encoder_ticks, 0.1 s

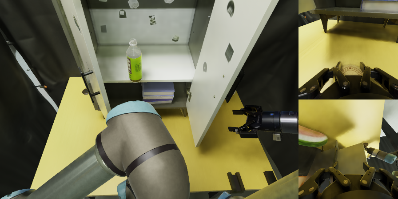R joints 39 -84 129 -108 -40 -124, 469 -344 301, 40 72 -57, -87 49 0, 88. L joints 23 -31 128 -196 -45 103, 473 19 14, 70 17 -69, 24 -97 1, 70. Camera 85 9 932, 62 -2 -78, -3 -100 1
2487,1090,3516,825,1589,637,88,2314,1693,3500,-180,1539,3224,70

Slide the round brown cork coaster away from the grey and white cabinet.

2487,1090,3516,825,1589,637,88,2260,1682,3533,-147,1547,3147,70
